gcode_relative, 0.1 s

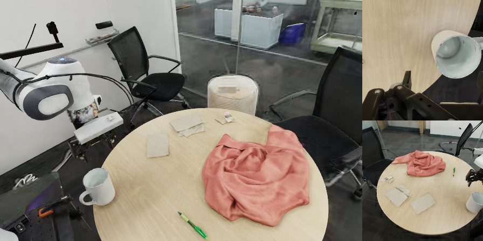R 365 105 205, -2 -1 -100, -99 -16 2, 88. Camera 342 -535 745, 39 70 -60, 83 -54 -9

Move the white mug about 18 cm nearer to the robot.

G91 G1 X0.0 Y0.0 Z0.0 A0.0 B0.0 C0.0 S87.8
